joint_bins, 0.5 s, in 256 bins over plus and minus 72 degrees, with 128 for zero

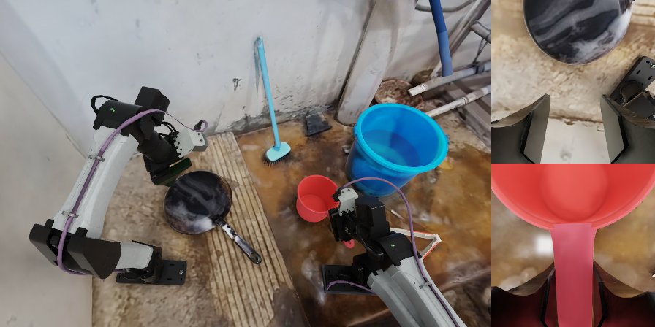R joints 18 22 14 -39 -3 -5, 157 -251 52, 63 27 -72, 41 -91 2, 31. L joints -12 76 89 -90 14 52, 206 251 253, 16 -28 -95, -91 -42 -3, 57. Camera -165 46 877, 55 0 -84, 3 -100 2

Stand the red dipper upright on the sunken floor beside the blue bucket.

129 128 128 128 129 129 0 128 128 128 128 128 128 166
